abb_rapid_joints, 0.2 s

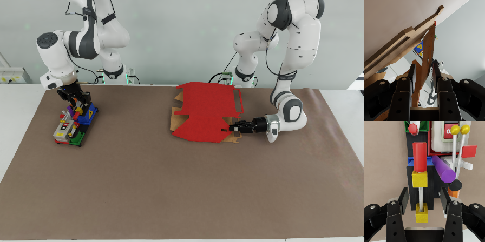R joints -1 -24 -9 -150 -5 126 5, 390 -479 113, 0 -1 -100, -19 -98 1, 54. L joints 6 22 0 -134 -80 93 13, 469 235 48, 5 -99 -12, 79 -4 61, 26. Camera 1059 -56 891, -60 5 -80, 3 100 4
T_ROB_R: MoveAbsJ [-0.9,-24.3,-9.5,-149.7,-5.5,126.1,5.3], vmax, fine, tool0;
T_ROB_R: g_MoveTo 54.1;
T_ROB_L: MoveAbsJ [6.2,21.7,-0.2,-133.6,-79.9,93.3,13.4], vmax, fine, tool0;
T_ROB_L: g_MoveTo 26.4;

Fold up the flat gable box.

T_ROB_R: MoveAbsJ [-0.5,-28.8,-9.4,-147.9,-4.5,120.3,5.1], vmax, fine, tool0;
T_ROB_L: MoveAbsJ [4.4,18.8,-1.8,-136.9,-84.6,97.0,13.9], vmax, fine, tool0;
T_ROB_L: g_MoveTo 26.6;
